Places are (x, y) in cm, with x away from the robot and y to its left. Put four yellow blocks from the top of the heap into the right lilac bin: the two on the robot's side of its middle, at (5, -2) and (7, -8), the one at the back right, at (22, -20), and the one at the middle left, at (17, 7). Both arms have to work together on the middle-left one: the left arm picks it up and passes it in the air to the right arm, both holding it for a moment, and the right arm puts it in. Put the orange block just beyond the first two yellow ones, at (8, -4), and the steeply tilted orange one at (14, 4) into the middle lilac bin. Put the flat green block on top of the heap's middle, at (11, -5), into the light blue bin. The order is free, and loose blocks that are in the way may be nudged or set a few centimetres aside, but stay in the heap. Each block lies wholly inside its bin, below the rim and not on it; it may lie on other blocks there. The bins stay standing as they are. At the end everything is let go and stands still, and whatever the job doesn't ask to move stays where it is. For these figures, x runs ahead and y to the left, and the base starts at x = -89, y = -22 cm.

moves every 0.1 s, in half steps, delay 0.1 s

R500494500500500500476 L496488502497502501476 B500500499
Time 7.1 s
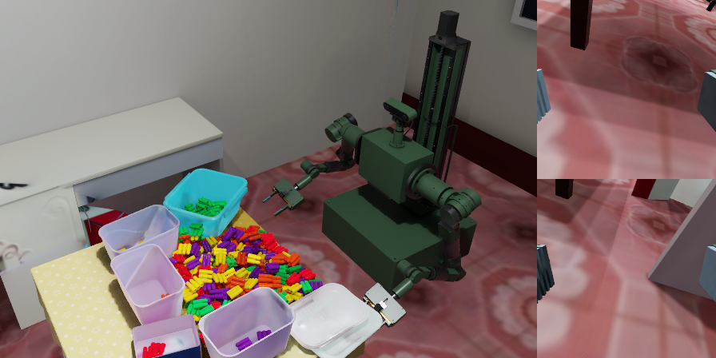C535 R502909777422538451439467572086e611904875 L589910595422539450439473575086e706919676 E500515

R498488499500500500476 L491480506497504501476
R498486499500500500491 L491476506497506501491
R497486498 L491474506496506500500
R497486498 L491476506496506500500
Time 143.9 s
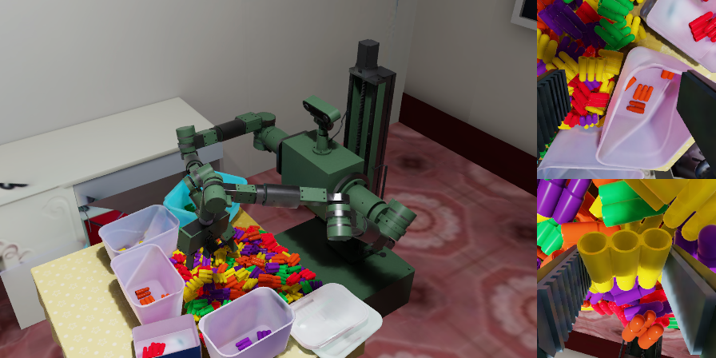C535 R470810594541591503443523579042e429762672 L451770534479598506439492421062e547719532 E500515

R500472500
R498472499
R497472501
R499472502
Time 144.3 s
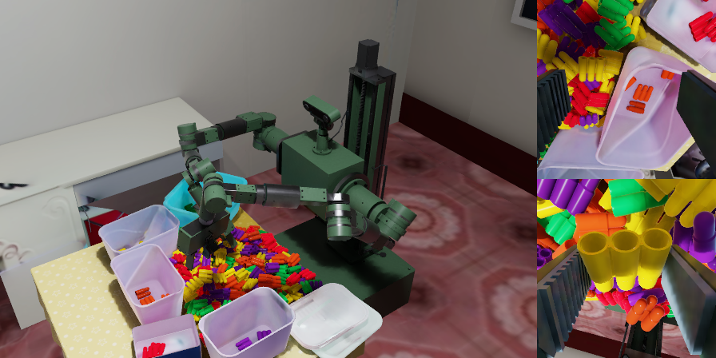C535 R470804594541591503443523579042e430759672 L451770534479598506439492421062e547719532 E500515

R500484500
R500494500
hold
hold
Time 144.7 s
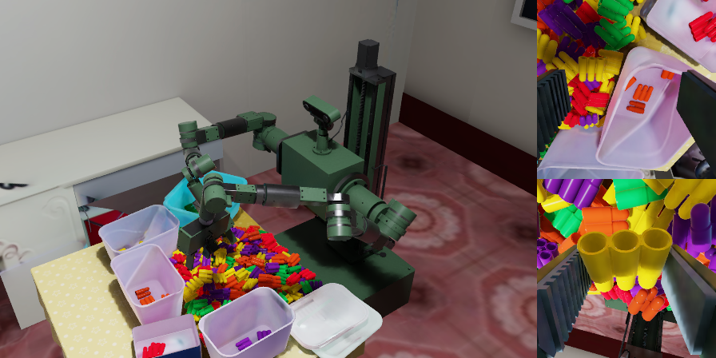C535 R470802594541591503443523579042e430757672 L451770534479598506439492421062e547719532 E500515

hold
R490494500501506503490
R479490503501514503490
R476490503501514503490
R482494502501508503490
R484492502499508502490
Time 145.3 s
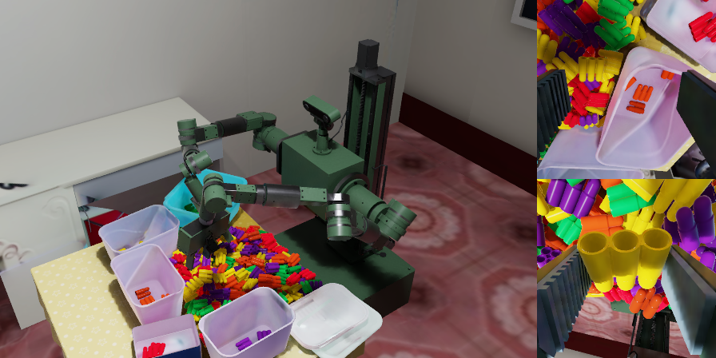C535 R467800595540592500448522583042e429756674 L451770534479598506439492421062e547719532 E500515

R477490501501512503490
R473490504501514503490
R473490504501512503490
R476490503501510503490
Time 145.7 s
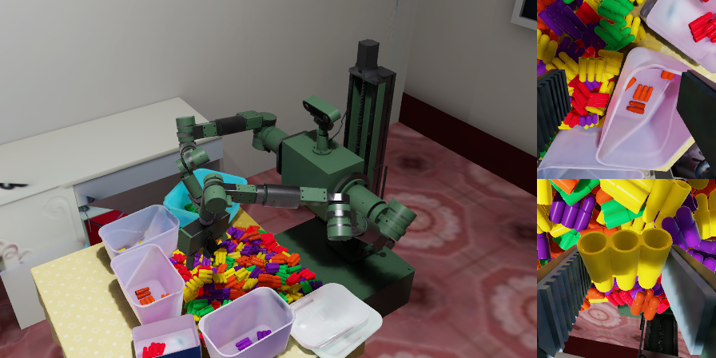C535 R462798595538592497456521587042e427754677 L451770534479598506439492421062e547719532 E500515

R479490503501512503490
R473490504501514503490
R473490504499512504490
R473490504498512503490
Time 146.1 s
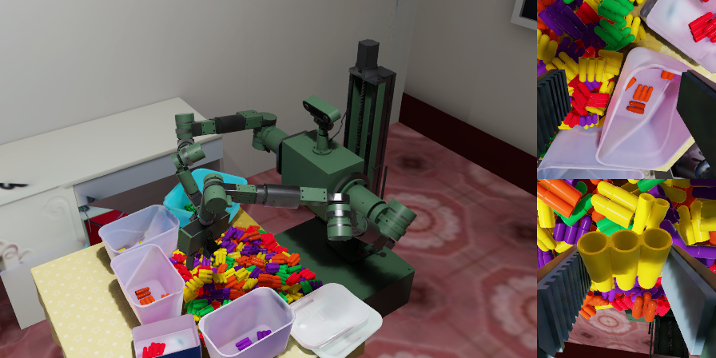C535 R456796596535593494464520591042e425752680 L451770534479598506439492421062e547719532 E500515

R476490503499512502490
R476490503501512503490
R476490503501514503490
R473490504501514503490
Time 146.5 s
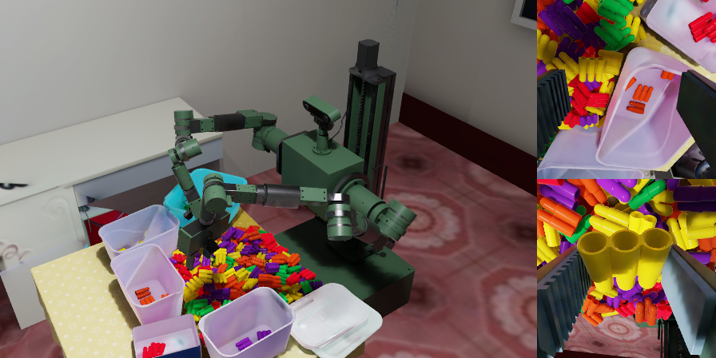C535 R451794596533594490473519594042e423750683 L451770534479598506439492421062e547719532 E500515

R473492504501514503490
R476492503501514503490
R474492502501514503490
R473492504501514503490
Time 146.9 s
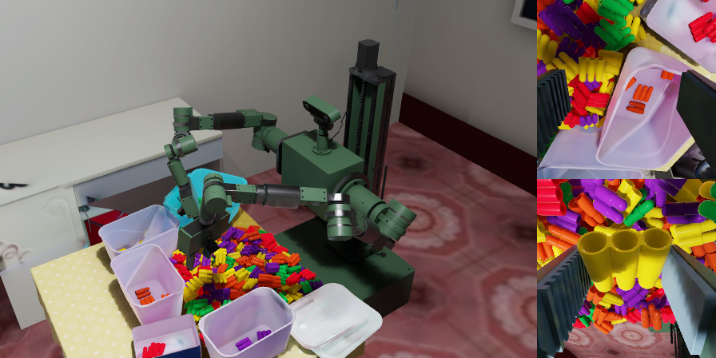C535 R446792597530595487482518597042e422748685 L451770534479598506439492421062e547719532 E500515

R473490504499514504490
R473490504499514504490
R476492503501514503490
R476494503501514503490
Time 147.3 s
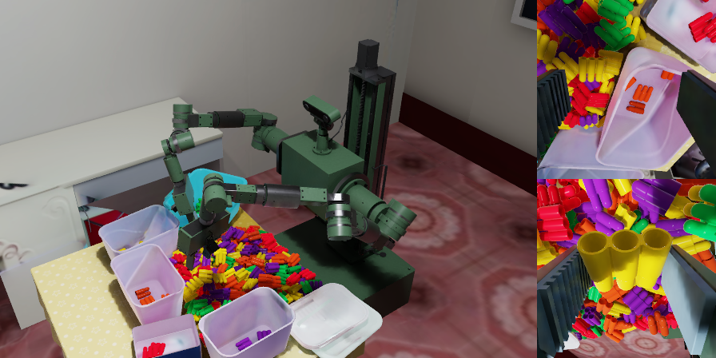C535 R440790598526595485493518598042e421747688 L451770534479598506439492421062e547719532 E500515

R473492504501516503490
R472492505501516503490
R473492504499516504490
R479494503499512504490
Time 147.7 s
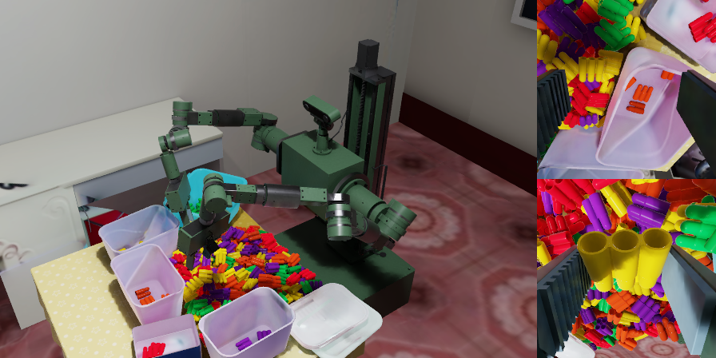C535 R434789598521596482504518598042e420745690 L451770534479598506439492421062e547719532 E500515

R479494503501512503490
R474494502501518503490
R473494504499518504490
R472494505501518506490
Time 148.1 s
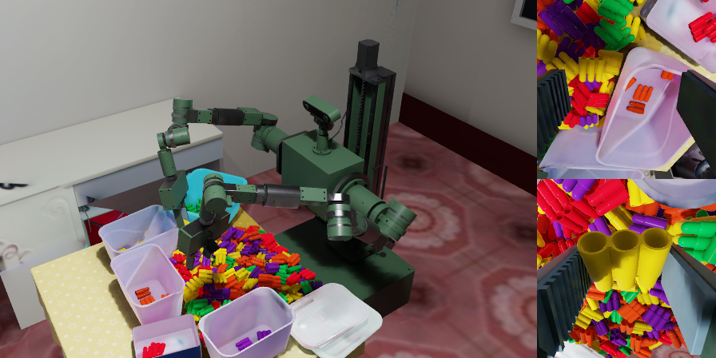C535 R429788599516597480515518597042e420743692 L451770534479598506439492421062e547719532 E500515

R483496503501510503490
R484496501499510502490
R476496503501518503490
R472494505501520506490
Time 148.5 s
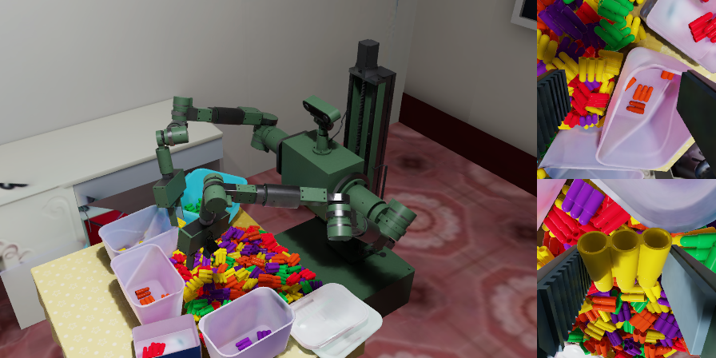C535 R425787600512597479526518595042e419742694 L451770534479598506439492421062e547719532 E500515

R476494503499516504490
R474496502501518503490
R473498504502522504490
R472498505501522506490
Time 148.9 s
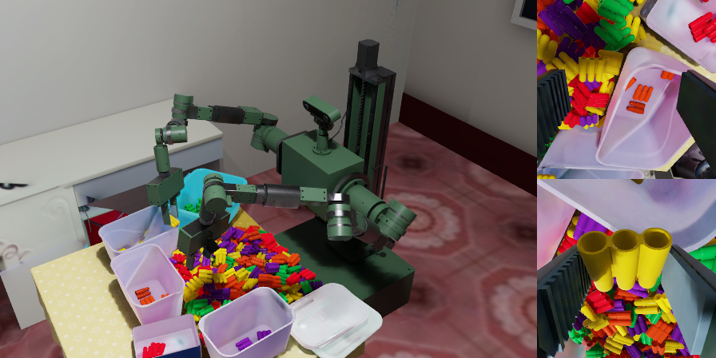C535 R419786600505597478539518590042e419740695 L451770534479598506439492421062e547719532 E500515

R479498503499514504490
R479498503501514503490
R473500504501518503490
R473500504499518504490
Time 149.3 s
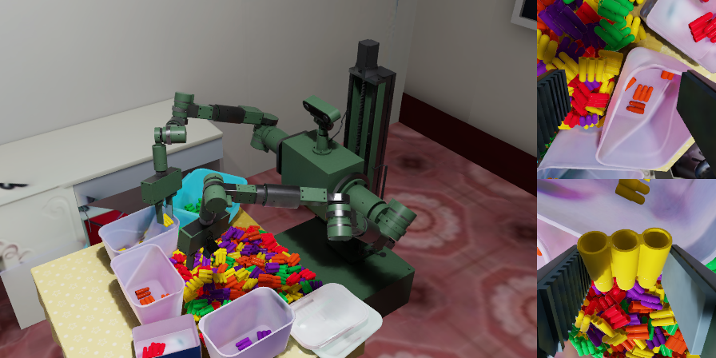C535 R414786601500598478550519585042e419739696 L451770534479598506439492421062e547719532 E500515

R475500505499516504490
R474502502501518506490
R473506501501520506490
R470506501501518503490
